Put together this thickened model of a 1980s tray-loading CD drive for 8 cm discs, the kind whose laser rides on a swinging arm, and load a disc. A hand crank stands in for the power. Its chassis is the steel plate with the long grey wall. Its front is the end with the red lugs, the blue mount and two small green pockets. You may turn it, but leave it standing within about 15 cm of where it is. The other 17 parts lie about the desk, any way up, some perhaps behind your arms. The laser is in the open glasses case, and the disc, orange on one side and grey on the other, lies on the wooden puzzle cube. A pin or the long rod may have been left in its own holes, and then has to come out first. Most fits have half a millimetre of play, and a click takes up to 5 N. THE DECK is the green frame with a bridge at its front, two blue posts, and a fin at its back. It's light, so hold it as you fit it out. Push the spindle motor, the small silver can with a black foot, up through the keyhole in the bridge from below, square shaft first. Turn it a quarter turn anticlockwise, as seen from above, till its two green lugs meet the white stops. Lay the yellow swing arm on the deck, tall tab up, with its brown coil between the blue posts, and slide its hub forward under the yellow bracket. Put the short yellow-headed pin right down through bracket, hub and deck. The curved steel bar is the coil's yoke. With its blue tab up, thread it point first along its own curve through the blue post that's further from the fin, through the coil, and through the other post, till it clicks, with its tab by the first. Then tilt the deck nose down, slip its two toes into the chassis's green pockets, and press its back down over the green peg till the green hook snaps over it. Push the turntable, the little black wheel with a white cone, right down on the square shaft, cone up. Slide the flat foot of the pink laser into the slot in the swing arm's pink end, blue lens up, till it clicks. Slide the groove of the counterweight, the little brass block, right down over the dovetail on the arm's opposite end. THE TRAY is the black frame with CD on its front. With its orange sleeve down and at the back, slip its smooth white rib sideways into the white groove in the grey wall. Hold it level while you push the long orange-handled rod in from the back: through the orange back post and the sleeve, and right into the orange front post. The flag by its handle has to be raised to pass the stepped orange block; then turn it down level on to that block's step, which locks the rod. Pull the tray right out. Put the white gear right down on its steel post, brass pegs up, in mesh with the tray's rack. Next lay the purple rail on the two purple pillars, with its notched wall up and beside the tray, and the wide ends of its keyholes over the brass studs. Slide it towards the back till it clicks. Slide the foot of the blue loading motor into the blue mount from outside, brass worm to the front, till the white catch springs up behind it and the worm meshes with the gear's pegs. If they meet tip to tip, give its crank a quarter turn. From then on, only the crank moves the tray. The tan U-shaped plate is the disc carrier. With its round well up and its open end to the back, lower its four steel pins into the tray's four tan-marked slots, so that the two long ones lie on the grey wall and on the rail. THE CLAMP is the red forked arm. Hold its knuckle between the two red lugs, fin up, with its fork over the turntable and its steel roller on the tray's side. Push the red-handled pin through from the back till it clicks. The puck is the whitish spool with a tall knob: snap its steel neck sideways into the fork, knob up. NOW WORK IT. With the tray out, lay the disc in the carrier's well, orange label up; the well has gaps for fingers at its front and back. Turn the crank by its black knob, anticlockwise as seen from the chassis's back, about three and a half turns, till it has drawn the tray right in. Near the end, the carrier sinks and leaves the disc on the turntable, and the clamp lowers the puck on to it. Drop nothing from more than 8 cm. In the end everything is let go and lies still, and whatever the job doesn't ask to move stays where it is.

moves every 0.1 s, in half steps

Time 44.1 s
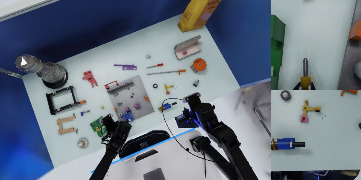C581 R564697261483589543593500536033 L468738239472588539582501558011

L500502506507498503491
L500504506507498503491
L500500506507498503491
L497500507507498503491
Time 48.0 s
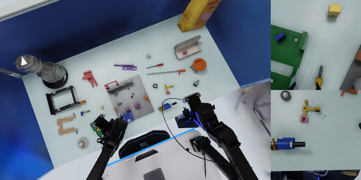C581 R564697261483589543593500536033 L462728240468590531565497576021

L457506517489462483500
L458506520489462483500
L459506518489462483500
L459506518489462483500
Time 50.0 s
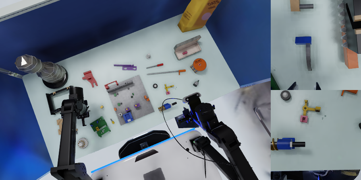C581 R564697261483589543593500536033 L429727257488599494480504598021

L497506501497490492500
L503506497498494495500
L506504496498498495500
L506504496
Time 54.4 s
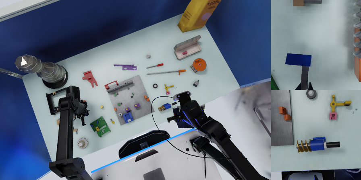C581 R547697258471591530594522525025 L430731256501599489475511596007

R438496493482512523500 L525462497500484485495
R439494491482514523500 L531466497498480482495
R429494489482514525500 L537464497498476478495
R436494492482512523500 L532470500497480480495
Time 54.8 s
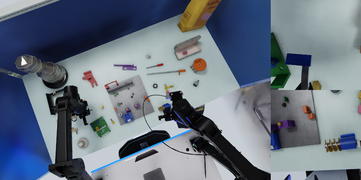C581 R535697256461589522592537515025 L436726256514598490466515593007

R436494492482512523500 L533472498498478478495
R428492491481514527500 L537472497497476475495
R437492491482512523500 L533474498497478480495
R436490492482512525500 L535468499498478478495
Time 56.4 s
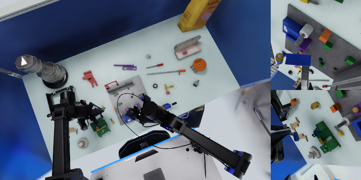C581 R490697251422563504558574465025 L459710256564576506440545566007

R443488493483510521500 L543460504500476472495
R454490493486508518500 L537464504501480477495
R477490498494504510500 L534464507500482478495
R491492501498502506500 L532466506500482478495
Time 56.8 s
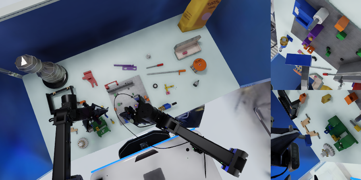C581 R483696250418557503551575458025 L464707256571569512438553559007

R496494500 L533466504500482478495
R496494499 L526468504501486481495
R496494499 L521472506502488484495
R496494499 L520474504501490486495
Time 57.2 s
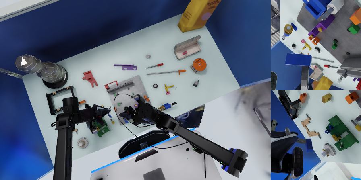C581 R483696250418557503550575457025 L469704257576562519438559552007

R498496499 L520472504501490486495
R498496499 L520472504501492486495
L520474504501492486495
L518476503501494487495
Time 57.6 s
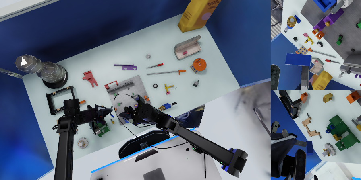C581 R483696250417556503550576457025 L471702257578558523439563548007

L512480502502496490495
L508482501502498494495
L506482500
L506484500
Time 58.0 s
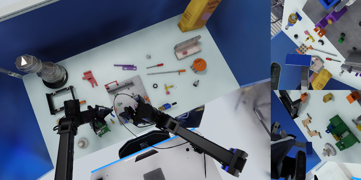C581 R483696250417556503550576457025 L472701257578557524439563547007

L506486500
L504486500
L504490501
L502494501
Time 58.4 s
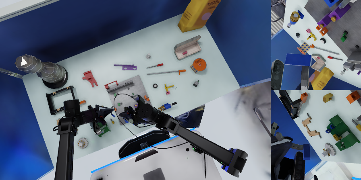C581 R483696250417556503550576457025 L472700257579556525440564548007

hold
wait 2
R491506501499498502500
R483512500500498506500
R473520498497496507500
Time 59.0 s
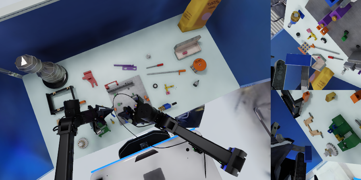C581 R481696250416554503548577458025 L472699257579556525440564548007

R473524498498496506500
R479520498
R482516497
R483514500499500502500
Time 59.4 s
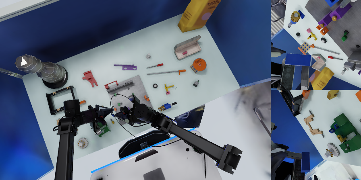C581 R477699249415552500547578458025 L472699257579556525440564548007

R484514502
R488510504
R489510502
R488508504
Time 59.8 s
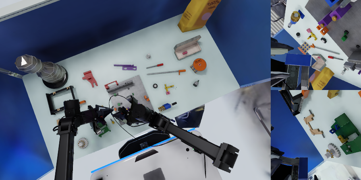C581 R474701249414551500547578458025 L472699257579556525440564548007

R488510504
R492508503
R497506503
R499502504500502500475
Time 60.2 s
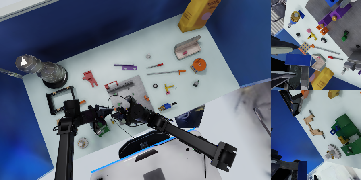C581 R473702249414551500547578458018 L472699257579556525440564548007

R500502504500502500475
R500504504500502500489
R500504504500502500490
R499502504500500500490
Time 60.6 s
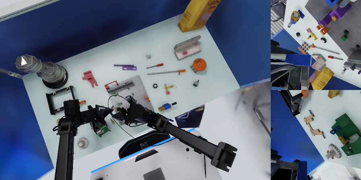C581 R473702249414551500546578458010 L472699257579556525440564548007

R499502504500500500490
hold
hold
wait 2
L503500499501502498514
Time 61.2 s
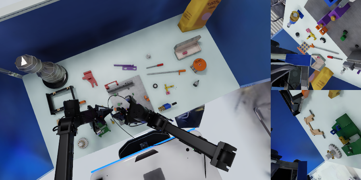C581 R473702249414551500546578458010 L472699257579556525440564548007

L503500499501502498512
L503500499501502498509
hold
hold
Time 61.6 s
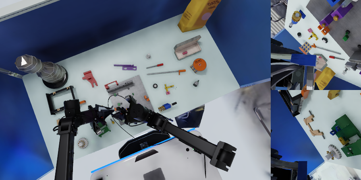C581 R473702249414551500546578457010 L473699257580555525441564549017

hold
L490498498
L484492498499498502500
L469482492
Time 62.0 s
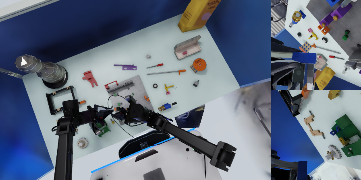C581 R473702249414551500546578458010 L471698256580555525441564549017

L457474490
L452472486
L457476483
L475488488
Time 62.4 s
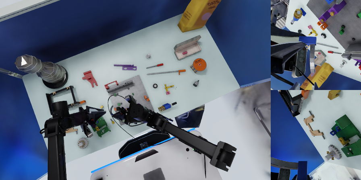C581 R473702249414551500547578458010 L464692255579555525440564549017

L490498494
L498504499
L500504500
L497504501
L498504499
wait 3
R517510517500504496491 L498502495506502507500
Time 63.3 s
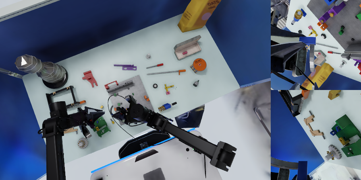C581 R473702250414552500547578457010 L462692254579555525440564549017

R531520536497508490491 L497502492511506511500
R543530549497512486491 L494500489517510517500
R548532549495512485491 L494500487521514519500
R552534548495512485491 L495500485521514519500
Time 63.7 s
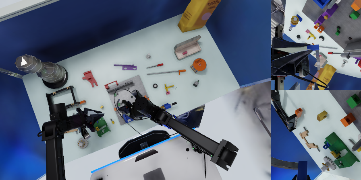C581 R481707259419558506549573452010 L461693252576560525439554558017

R555532547495512485491 L495500485521514519500
R556532543493510484491 L495500485520516521500
R558530540493510484491 L495500485522516521500
R561530537491510486491 L494502483520516521500
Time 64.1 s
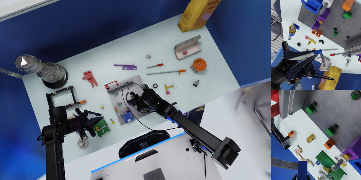C581 R492712268426566511551566445010 L461693249572565526439540569017

R562530535491512486491 L493502484521516519500
R562530533491512486491 L492502486521516519500
R566530530491510486491 L492502486520516521500
R569530527488512487491 L491500486520516521500
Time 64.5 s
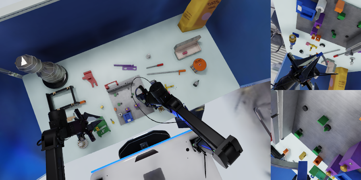C581 R504717276433573514551559437010 L460693246567569527443525578017

R570530523486512486491 L491502486520516521500
R571528517485512488491 L490502487520516521500
R571526515485512488491 L490502487519516522500
R570526512485512488491 L490502487517518522500
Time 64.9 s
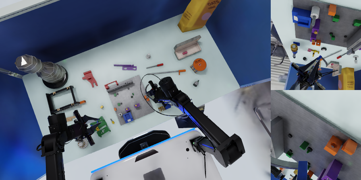C581 R517722281440579514549550428010 L458693243562573528449510586017

R572524507483512489491 L490502487517518522500
R575524501483512489491 L491502486518518520500
R575524499482512491491 L491502486518518520500
R575522495480512490491 L488502487517518522500
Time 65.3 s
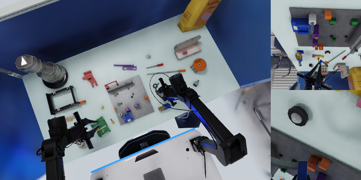C581 R532726283447584512545540420010 L457694241557577529458496591017

R576520491480514492491 L488502487517518524500
R576520487479514494491 L488502487517518522500
R574518482476514495491 L488502487517518522500
R573516477476514495491 L487502489517518522500
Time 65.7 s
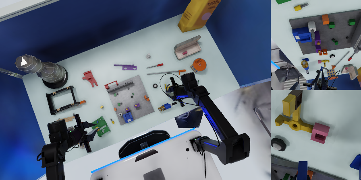C581 R546728282452587508537528412010 L455694238551581531470483594017

R571514472476514495491 L485502490515518523500
R570512465475516499491 L485502488515520523500
R569508460472516500491 L486504486515520523500
R563506460474516501491 L488502487515520523500
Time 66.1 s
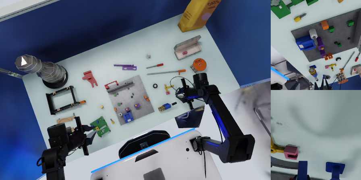C581 R560730278455589501527515405010 L453694235545584532483473595017

R561506455473516502491 L485502488516520525500
R558504450471518504491 L484502487518522526500
R545502455474516505491 L485502490513520522500
R536508458478514506491 L483502489514522525500
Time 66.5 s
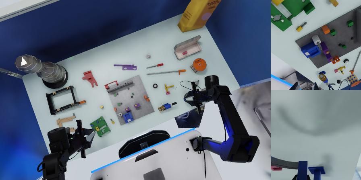C581 R571731272454589495516503401010 L451695232538586534499464593017

R533516459478514506491 L481504484514526529500
R522528466483510506491 L478502481517528534500
R509536476487506506491 L477502482517530534500
R499534487492502505491 L477502482517530534500
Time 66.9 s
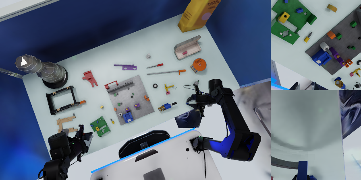C581 R576736268452587491511496401010 L449695228528589535522458588017

R498528495494502504491 L477502482514530536500
R496514494 L475502482514530536500
R495506492 L474502484514530536500
R495502492 L474500484511530537500
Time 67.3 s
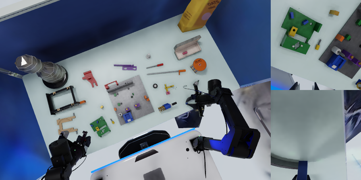C581 R576738268451587491510496401010 L446695224518591538546458579017

R497502492 L474500484511530537500
R497502490 L472500483510530536500
R497502490 L472500483509530538500
R497502492 L472500485507530537500
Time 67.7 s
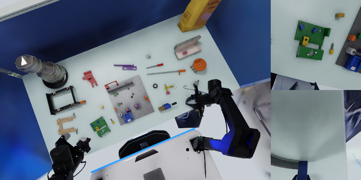C581 R575738268451586491510496401010 L442696219507591540567466566017

R497502492 L472500485507530537500
R500502494 L472500485506530539500
R502502494 L472500483504530538500
R501502496 L478498491502520527500
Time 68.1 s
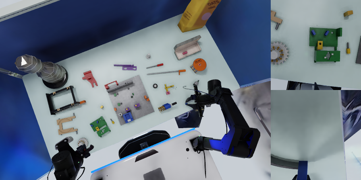C581 R575738267450586490510495401010 L439696215497591541583479552017

L479498494502516522500
L481498495502516522500
L480498492503516525500
L483496495503512520500
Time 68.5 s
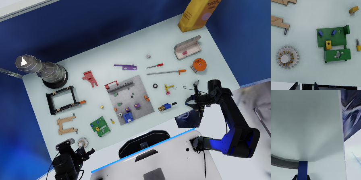C581 R575738267450586490510495401010 L437696213491590542589489543017

L483496495503512519500
L483498495503512520500
L481498495502512522500
L483496500502508516500
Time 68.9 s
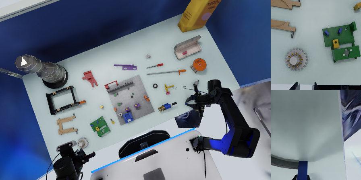C581 R575738267450586490510495401010 L435697211486589543593497536017

L488494504503504510500
L491496507
L493496506
L492496505
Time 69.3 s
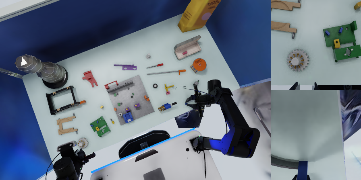C581 R575738267450586490510494401010 L435697211486589543594498534017

L492496505
L494496504
L497498503
hold
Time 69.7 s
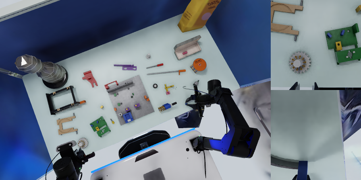C581 R575738267450586490510494401010 L434696212484588544594499535017

hold
R501500498501498498514
R501500498501498498510
R502500501501500498507
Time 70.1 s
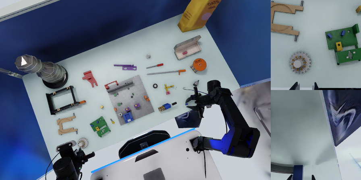C581 R576739265452587488510492401019 L434696212484588544594500535017

R496494511505502504500
R496494511505500504500
R495494509505500504500
R502490507
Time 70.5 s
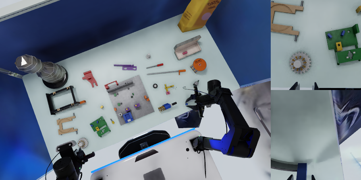C581 R575739266451586489510493401019 L434696212484588544594500535017

R506484507
R517466507
R525452503
R527448502
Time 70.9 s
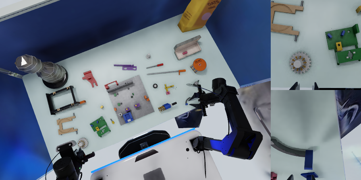C581 R578733268450586491510495401019 L434696212484588544594500535017

R527452498
R517472496
R508488495
R502498494
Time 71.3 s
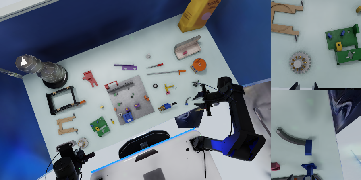C581 R581727269450586490510494401019 L434696212484588544594500535017

R503498497
hold
hold
hold
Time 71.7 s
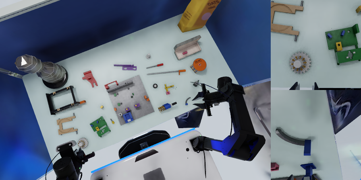C581 R581727268450586490510494401019 L434696212484588544594500535017

hold
hold
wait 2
R496496499503494497500 L511516504500496500540
R494490498508486495500 L524534509500494500540
